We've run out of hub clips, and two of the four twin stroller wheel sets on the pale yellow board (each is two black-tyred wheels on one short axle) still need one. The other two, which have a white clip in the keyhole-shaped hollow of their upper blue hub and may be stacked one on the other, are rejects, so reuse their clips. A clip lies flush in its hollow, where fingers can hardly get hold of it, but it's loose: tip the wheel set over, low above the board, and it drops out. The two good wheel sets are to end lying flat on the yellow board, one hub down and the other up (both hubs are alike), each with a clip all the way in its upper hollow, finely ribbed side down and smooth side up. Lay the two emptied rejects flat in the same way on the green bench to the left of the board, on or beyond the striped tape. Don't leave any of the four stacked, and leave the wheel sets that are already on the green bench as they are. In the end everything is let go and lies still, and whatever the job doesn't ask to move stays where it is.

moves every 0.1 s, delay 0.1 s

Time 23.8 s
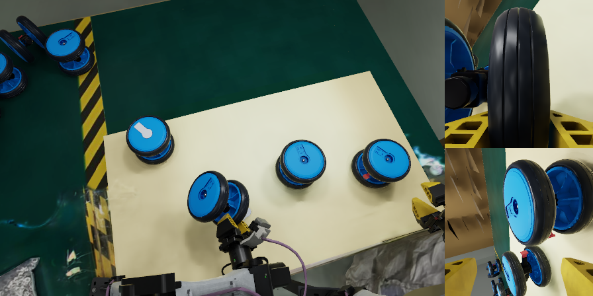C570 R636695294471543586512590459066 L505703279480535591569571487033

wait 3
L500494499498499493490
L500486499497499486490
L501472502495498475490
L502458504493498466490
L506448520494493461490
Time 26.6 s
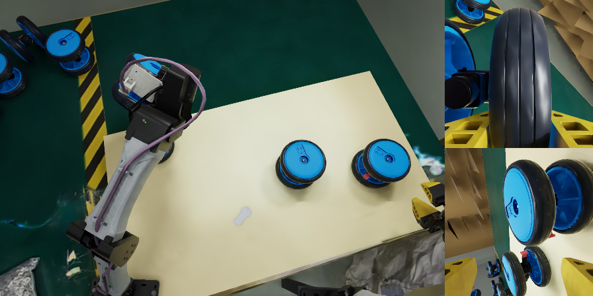C570 R637695294471543586512590459066 L457651358462546580554440559033

L463500559525495477490
L462506556526496478490
L461504553528496479490
L462499546529497481490
L462493542530498483490
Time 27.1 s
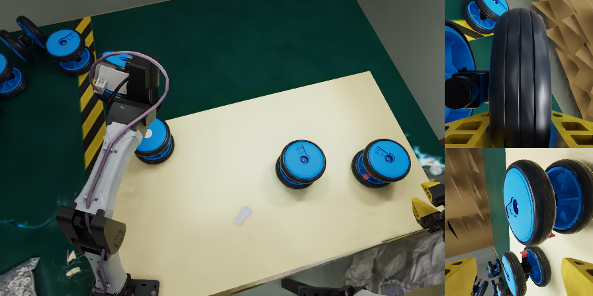C570 R637695294471543586512590459066 L433665373455543578533427560033

L468486535530499485490
L474481531529501487490
L489472526526503489490
L503466523523506491490
L511463520521507493490
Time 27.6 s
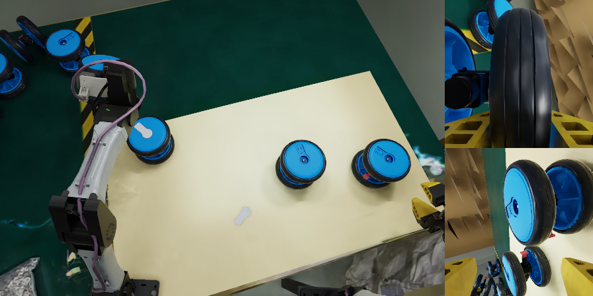C570 R637695294471543586512590459066 L417674379449538577520418554033

L513464518519508494490
L513466517518508494490
L512468516517507494490
L511470514516507495490
L509472512514505496490
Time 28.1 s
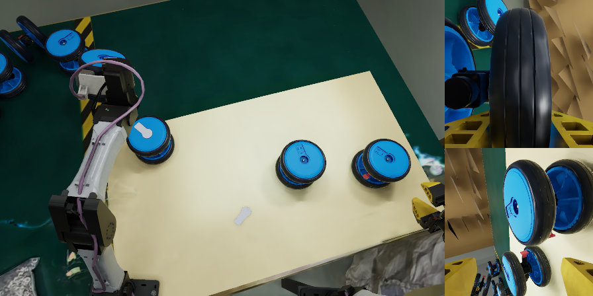C570 R637695294471543586512590459066 L418672381452535581518414548033

L506475509512504497490
L504479506510502498490
L501482504508501499490
L500486502505500500490
L500490501503500500490
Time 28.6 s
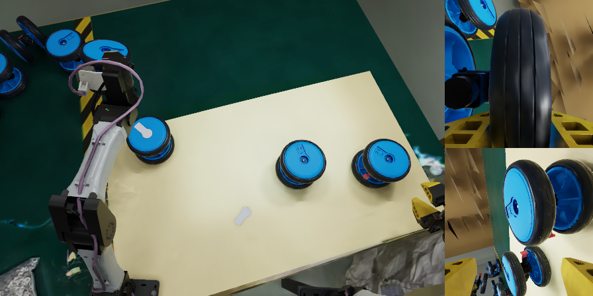C570 R637695294471543586512590459066 L420668384457529586518410539033

L499493500
L499494499
L499495499
L500495499
L500495499
L500495499
L500497499
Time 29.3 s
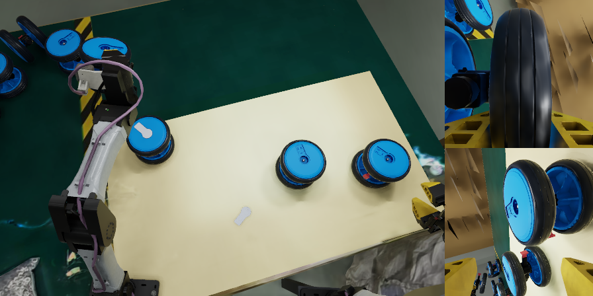C570 R637695294471543586512590459066 L420666384457527586517409537033

L500498499
hold
L493502500501499500490
L485506501502497499490
L474512501504496498490
L464520501505495497490
L448532498507493495490
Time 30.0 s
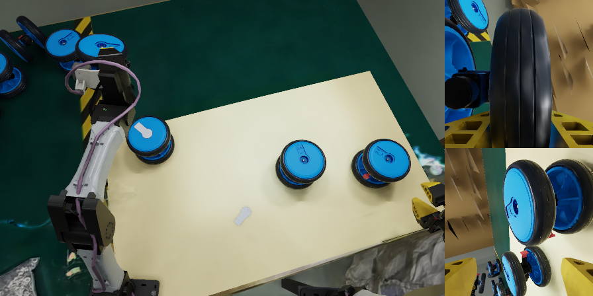C570 R637695294471543586512590459066 L417665385456524586516407534033

L438537496509491494490
L433536491512491493490
L433532487515491493490
L436530482516492494490
L440529478517493494490
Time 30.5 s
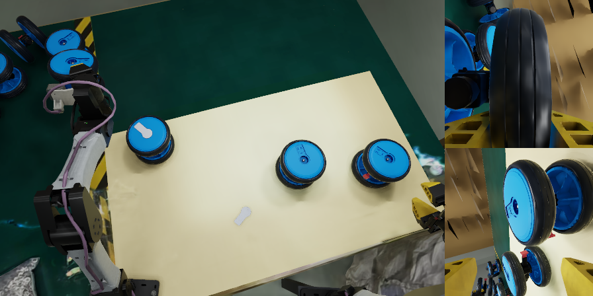C570 R637695294471543586512590459066 L393678381446520582508405529033

L448526476516494495490
L454523475516495496490
L464520478514497497490
L472519480512498498490
L482519485509499498490
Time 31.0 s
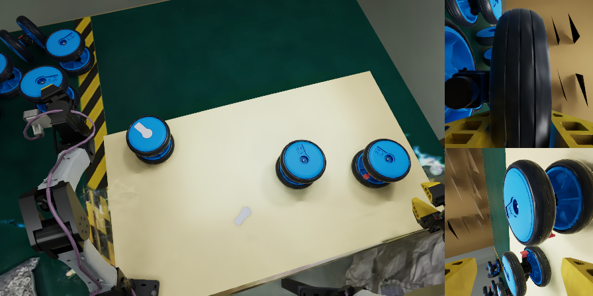C570 R637695294471543586512590459066 L368686369436509576501401512033

L488521488507500498490
L491524491505501498490
L492528492503501497490
L492533492502501497490
L493536492501501497490
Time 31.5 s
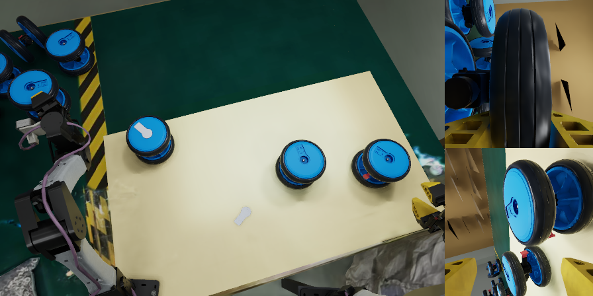C570 R637695294471543586512590459066 L363686365434501575501400503033

L495538494
L496539495
L498539496
L500539497
L501539497
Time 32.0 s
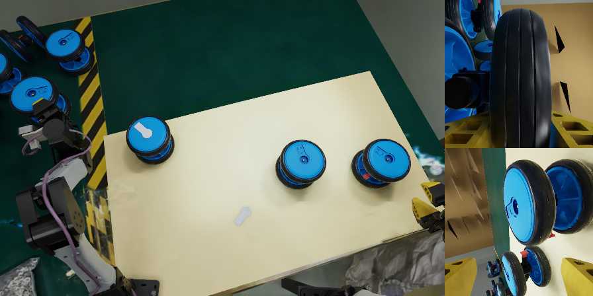C570 R637695294471543586512590459066 L361693363433501575500400501033

L501540497499501498490
L501539496499501498490
L501538496499501498490
L501537496498501497490
L501537496498501497490
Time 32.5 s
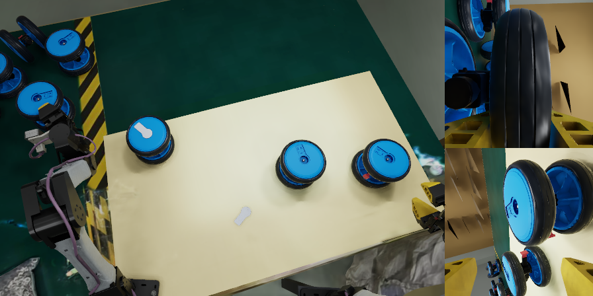C570 R637695294471543586512590459066 L361700364433500575501400501033

L502537495498501498490
L502538495
L502537494498501498490
L502536494498501498490
L502530494498501498490
